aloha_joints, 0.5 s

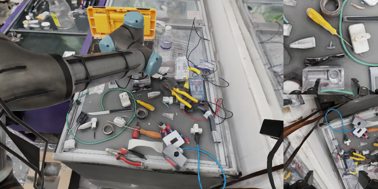R joints 77 -125 111 -104 -83 -12, 378 -223 427, 48 1 -88, -1 100 1, 88. L joints 75 -58 88 -120 -90 -46, 674 255 68, 0 0 -100, -51 86 1, 61. Camera 145 -6 768, 51 22 -83, 40 -92 0
[1.304, -1.013, 1.541, -2.096, -1.574, -0.808, 0.69, 1.341, -2.178, 1.936, -1.817, -1.451, -0.207, 1.00]

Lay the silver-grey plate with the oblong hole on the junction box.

[1.301, -1.036, 1.527, -2.060, -1.574, -0.811, 0.68, 1.341, -2.178, 1.936, -1.817, -1.451, -0.207, 1.00]
